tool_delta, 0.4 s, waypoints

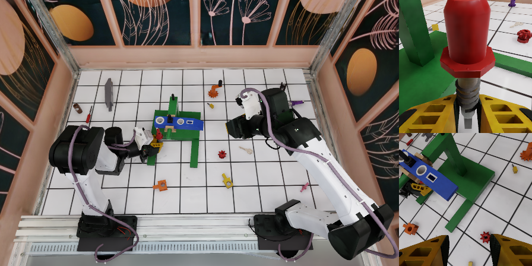R 114 698 434, -56 67 49, 79 24 57, 37. L -150 911 474, 87 26 42, 44 -1 -90, 15. Camera 967, 1 87 49, 100 -1 0

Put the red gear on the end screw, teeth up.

R500500500500500500501 L503496514503500500485
